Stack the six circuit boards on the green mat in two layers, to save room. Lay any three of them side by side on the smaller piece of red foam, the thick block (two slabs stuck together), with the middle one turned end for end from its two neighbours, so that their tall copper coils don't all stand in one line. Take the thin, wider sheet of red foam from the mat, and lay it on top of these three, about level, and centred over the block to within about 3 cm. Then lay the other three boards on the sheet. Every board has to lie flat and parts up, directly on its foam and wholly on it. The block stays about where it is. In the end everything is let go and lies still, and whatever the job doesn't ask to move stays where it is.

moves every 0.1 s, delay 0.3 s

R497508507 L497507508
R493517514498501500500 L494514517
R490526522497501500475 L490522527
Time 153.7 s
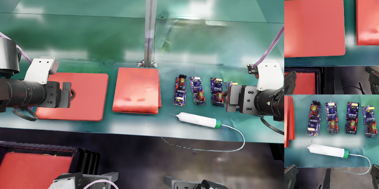C564 R571596294503586551600500494090 L434601300503590543600500493090

R487529527497502501475 L487525535502499500500
R489530530498503501485 L486525538504500500500
R489529530500504501500 L486522540506501500500
R489528531500504500500 L486521541507501500500
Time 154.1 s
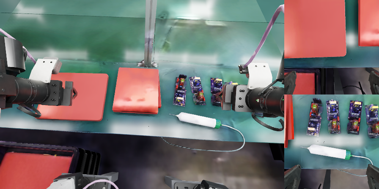C564 R568603299502588548600500496066 L432607304503591540600499495090

R488528531500504500500 L487521542507501500500
R488528532500504500500 L488522541507502500500
R488529531500505501500 L488522541506502500500
R488529530500505501500 L487523541506502500500
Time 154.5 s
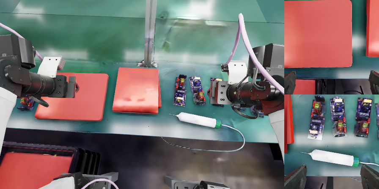C564 R564613307502589545600500495065 L428616314502591542600499496090

R488529530500504500500 L487523541506502500500
R487530530500504500500 L487523540507501500500
R487531529500504500500 L487523540507501500500
R487531529500504500500 L487524540507502500500
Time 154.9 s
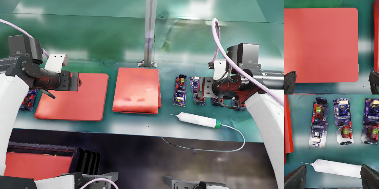C564 R561624316503590543600501492065 L425625325502590543600499496090

R487531529500504500500 L487524540507502500500
R487531529500504500500 L486523540507502500500
R486530529501504500500 L486520541508501500500
R487525529502504500500 L486518543508501501500
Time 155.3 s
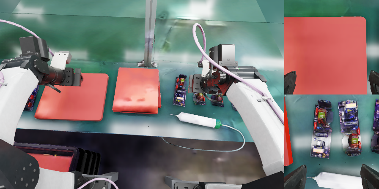C564 R557634325503591541600500491065 L422634335502589545600499497090

R488521529502503500500 L485515545509501501500
R490515526503503500500 L485514546510501501500
R491511524503503500500 L484515545510501501500
R493504517503503500500 L484515543510501501500
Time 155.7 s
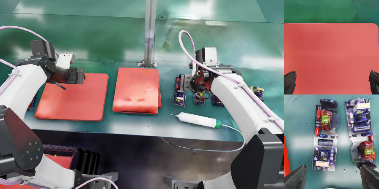C564 R553646331504593538599500489065 L419645344502589546600499497090

R495499512503502500500 L486513541509501500500
R497496508 L488507534508502500500
R498495506 L490504531508502500500
R498496505 L491503526508502501500
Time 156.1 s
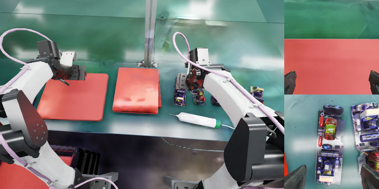C564 R552650336504592539599501487065 L416653354502587549600499498090

R498496504 L492503524507502501500
R498497503 L493504522506502500500
R498499502 L494501518505501500500
L494499517505501500500
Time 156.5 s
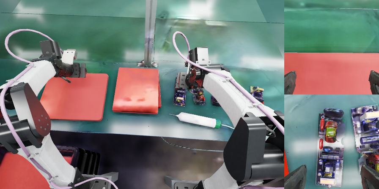C564 R552649337505591540599501486065 L414656360502585552600499498090

L494499516505501500500
R500502499 L493500517505501500500
L493502516505501500500
L494503515504501500500
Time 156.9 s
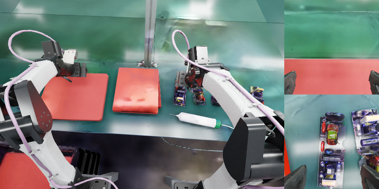C564 R551648338505591541599501486065 L413658362502585553600499498090

L495501513504501500500
L496498512504501500500
L496496511504501500500
L496496511504501500500
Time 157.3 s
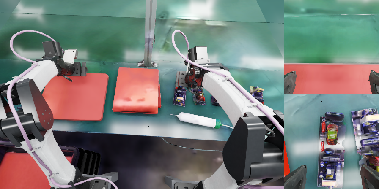C564 R551648338505591541599501486065 L413660364502585553600500498090

L496496510504501500500
L496497509504501500500
L497498507503501500500
L498498505
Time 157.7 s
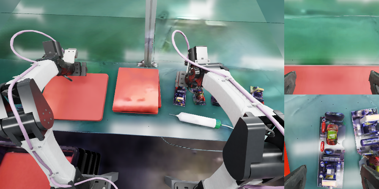C564 R551648338505591541599501486065 L412659365502584554600500498090

L499499504
hold
hold
hold
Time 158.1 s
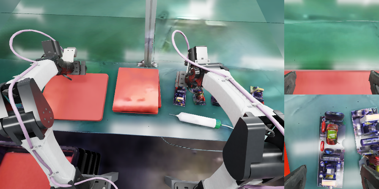C564 R551648338505591540599501486065 L412659367502583556600499497090

hold
R501506508500501500500 L500502508
R501511517500502500500 L501504518
R502517527500503500500 L501512525
R503517533501504500500 L504520524
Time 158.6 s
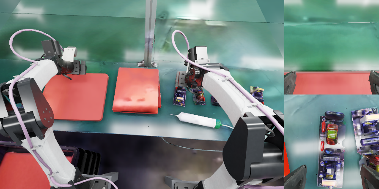C564 R551649338505591540599500486065 L411659368502582557600500497090

R505517532502505500500 L505531515496500499500
R506517529503505500500 L508536509496501499500
R506518519503504500500 L509532497496500499500
R506519512503503500500 L508524491
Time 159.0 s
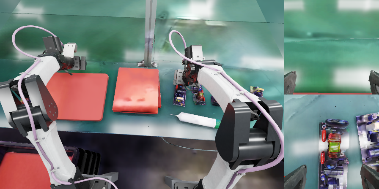C564 R551656346506592538599500484065 L409663377502581559600501497090

R506516507503503500500 L507511486
R506515505503503500500 L506505482
R500500500500500500500 L500500500
R500500500 L500500500
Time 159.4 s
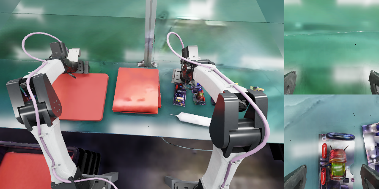C564 R551662350507592539599500483065 L410673376503583556600500496090

R501498500
R501498502 L501502498
R501498502 L502506494497500499500
R500498502 L502506494497500499500
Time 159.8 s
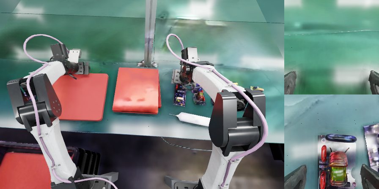C564 R551663350507592538598500482065 L410671378502581559600501496090

R501498502 L502506494
R501498502 L502506494
R504502503502501500500 L504505490497500499500
R507507503503502500500 L506504486496500499500
R507507503503502500500 L509503480496500498500
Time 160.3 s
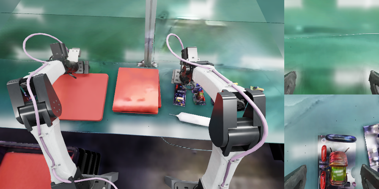C564 R551663350507592539598500482065 L410671377502581559600501496090

R507508500 L510498478496500498500
R505506499 L510498471495499498500
R505506498 L508498468496499498500
R505506497 L506498467496499498500
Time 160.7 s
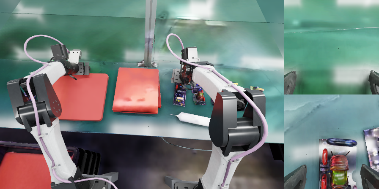C564 R551663351507591541598501483065 L411673375503582558600500495090

R505507497 L504498467497499498500
R504505497 L502497467497499499500
R504502499 L501497467
R503501500 L500497466498498499500
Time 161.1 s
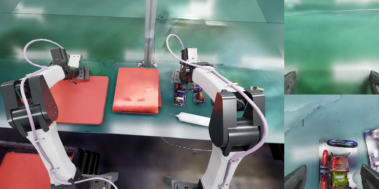C564 R551664351507591541598501482065 L412673367503583556600500494090

R502500500 L500497467
L500496467
L500496468
L500496476
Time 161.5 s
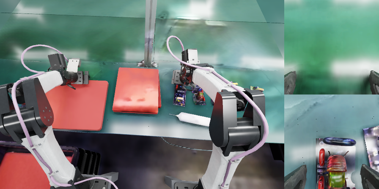C564 R552665351507591541598500482065 L412672359503583556600499495090

L500496478
L500496479
L500496477
L500495480
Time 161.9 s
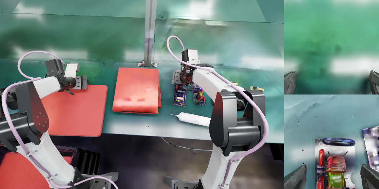C564 R552665351507591541598500481065 L412672353504583556600499496090

L500495482
L501495483
L501495482
L501495482
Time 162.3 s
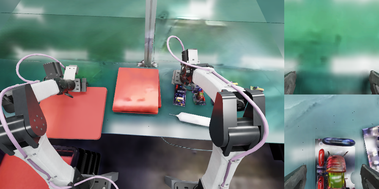C564 R552665351507591541598500481065 L411672350504583556600499496090

L501495482
L501495484
L500495487
L500495490
